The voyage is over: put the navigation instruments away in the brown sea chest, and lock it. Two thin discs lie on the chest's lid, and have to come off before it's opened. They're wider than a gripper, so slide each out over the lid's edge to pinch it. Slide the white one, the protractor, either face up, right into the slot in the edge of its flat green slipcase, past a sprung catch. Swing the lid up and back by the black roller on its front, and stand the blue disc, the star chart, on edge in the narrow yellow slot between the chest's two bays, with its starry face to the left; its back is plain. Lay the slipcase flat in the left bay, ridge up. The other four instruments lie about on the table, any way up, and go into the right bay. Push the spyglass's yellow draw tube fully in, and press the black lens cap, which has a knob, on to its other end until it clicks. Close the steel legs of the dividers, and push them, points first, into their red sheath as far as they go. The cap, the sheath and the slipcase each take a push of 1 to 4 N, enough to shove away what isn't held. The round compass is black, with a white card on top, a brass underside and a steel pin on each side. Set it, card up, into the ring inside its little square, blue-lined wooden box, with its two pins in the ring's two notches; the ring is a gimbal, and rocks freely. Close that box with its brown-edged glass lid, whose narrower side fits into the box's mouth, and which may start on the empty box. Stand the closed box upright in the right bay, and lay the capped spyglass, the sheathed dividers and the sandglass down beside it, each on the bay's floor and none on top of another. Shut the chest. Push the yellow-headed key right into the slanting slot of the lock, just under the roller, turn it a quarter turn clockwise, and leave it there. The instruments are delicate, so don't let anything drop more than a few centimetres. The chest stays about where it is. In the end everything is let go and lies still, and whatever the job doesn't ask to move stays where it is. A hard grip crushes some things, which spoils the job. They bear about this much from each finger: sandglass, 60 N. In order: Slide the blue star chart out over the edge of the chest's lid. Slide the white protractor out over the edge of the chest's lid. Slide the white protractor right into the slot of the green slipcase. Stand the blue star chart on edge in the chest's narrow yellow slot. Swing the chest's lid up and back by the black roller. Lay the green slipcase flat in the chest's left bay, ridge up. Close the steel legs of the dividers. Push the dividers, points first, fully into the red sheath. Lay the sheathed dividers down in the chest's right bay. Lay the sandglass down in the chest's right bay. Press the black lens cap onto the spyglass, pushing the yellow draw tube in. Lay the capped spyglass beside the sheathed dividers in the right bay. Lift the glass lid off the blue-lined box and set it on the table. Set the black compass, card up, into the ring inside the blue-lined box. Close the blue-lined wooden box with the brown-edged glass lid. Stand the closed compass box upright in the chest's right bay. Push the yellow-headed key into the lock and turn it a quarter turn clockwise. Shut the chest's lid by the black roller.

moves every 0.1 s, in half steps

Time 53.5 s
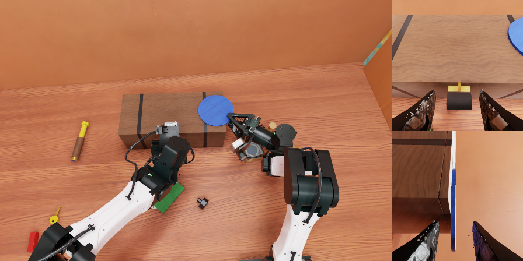C564 R523689358417499556500400499035 L479691340499559581600500501054

R499506504
hold
hold
hold
hold
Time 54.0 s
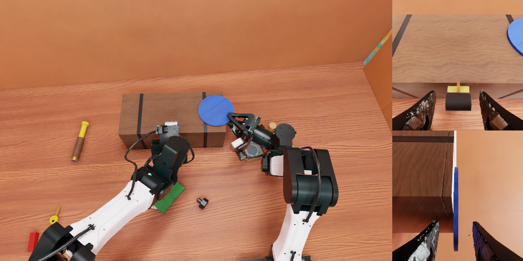C564 R523689358417500556500400500035 L479691340500559581600499501054

R498502499500498500465 L500500500502500501460
R498502499500498500465 L500500500502500501460
R500502497500498500489 L498500499500500500467
R500504497 L500502497500500500475
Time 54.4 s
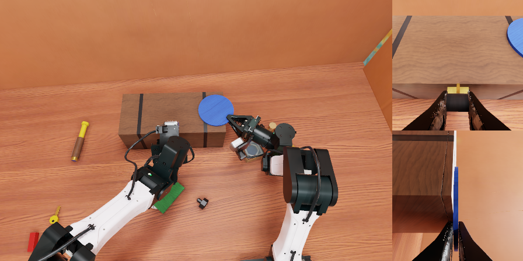C564 R523689359417499556500400499004 L479691340500559581600499501026

R500502497 L500502497500500500475
R500502497 L500502497500500500475
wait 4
R501472498
R501442498503500500497
R526422499506502499497
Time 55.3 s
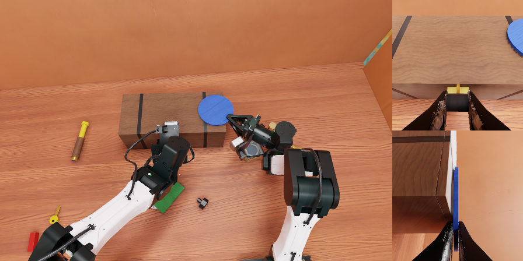C564 R523688359417502556501400504004 L479691340500559581600499501026

R550414500511502498497
R550420500516502499497
R566428502517502498497
R573442499514498498497
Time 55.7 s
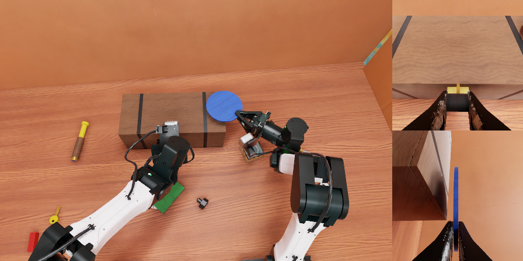C564 R531683359418501557501400503004 L479691340500559581600499501026

R587442497514498498497
R568446496514498498497
R562452494506500502497
R566452494499502504497
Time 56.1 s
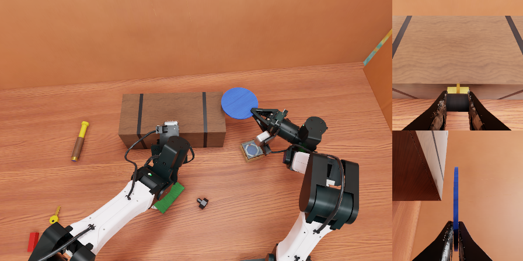C564 R542679360418500558501400500004 L479691340500559581600499501026

R554452498493508510497 L499472504504500501490
R532452497490512513497 L500442510510500500490
R508450496489514514497 L499418514513500500490
R500450497485518516497 L498394526519500502490
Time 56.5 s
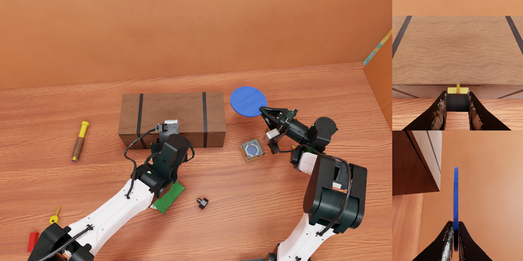C564 R549677360421499562507401509004 L479689340500560580600499501026

R497454498482524517497 L499372539524500501490
R493460500481526518497 L498364546529500501490
R492462501483528520497 L497364560532500501490
R493464502480530520497 L496380566529500501490
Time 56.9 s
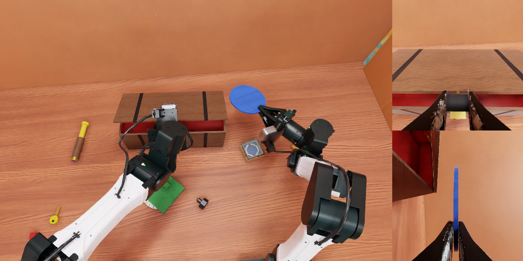C564 R546675360428501569517403519004 L479670347500550587600499501026

R496466502480530520497 L497416558519502502490
R498460503483530520497 L498440556512502501490
R499460504483530520497 L497444560512502501490
R499464502483530520497 L497450560512502501490
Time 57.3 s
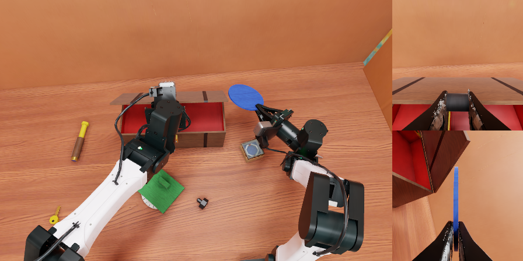C564 R544673361435504576527408528004 L479659357500542591600499501026

R500464500483530520497 L498458563512502501490
R500464500482532521497 L498462570512502501490
R500462500483530520497 L498466570512502501490
R500462500484530521497 L498474573512502501490
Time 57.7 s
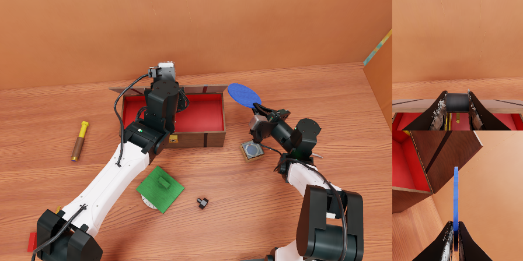C564 R542672361445510583540416536004 L479651371500535594600500501026

R501462498484532521497 L499480579512502501490
R502466497484532521497 L498484576510502500490
R502464497484532521497 L498492576510502500490
R504462498484532521497 L499498579512502501490
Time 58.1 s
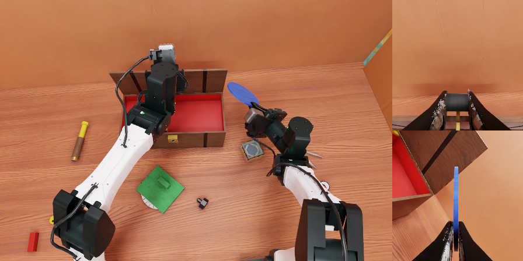C564 R540671361454517587551425542004 L478648385500528596600500501026

R504462498486530519497 L499502579512502501490
R504452501487532520497 L499510579512502501490
R505444504489534522497 L499516579512502501490
R504432508496532519497 L499518569510502500490
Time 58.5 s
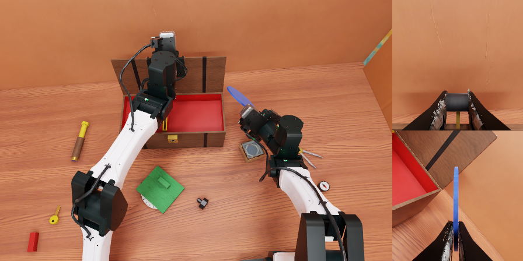C564 R538674360462528588561436546004 L478649397500521598600500501026

R503426510493534522497 L499522562509502502490
R501428508489538524497 L499524559509502502490
R505430506497532520497 L499518542507500500490
R507424508499534522497 L498510519
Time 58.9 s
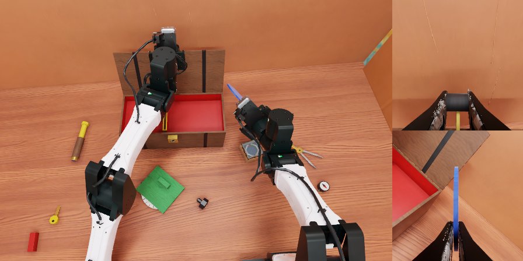C564 R536672361472537588572447545004 L478653408500515599600500501026

R505428506492538524497 L499504504
R498426506489540529497
R497418508490542530497
R501418508490546530497
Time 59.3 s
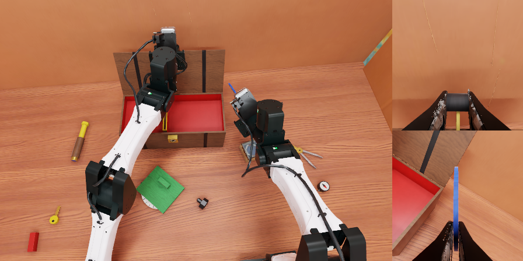C564 R534670361483551584584463540004 L478653408500515599600500501026

R501424508489546532497
R500432510487546530497
R499446512483546532497
R500458513492536524497
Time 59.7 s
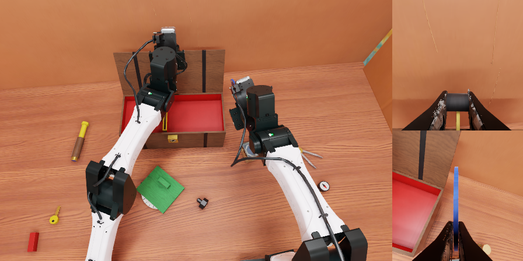C564 R532664361491562578594479527004 L478653408500515599600500501026

R500458513496534522497
R501460508492532521497
R498458509494530521497
R496456512494532521497
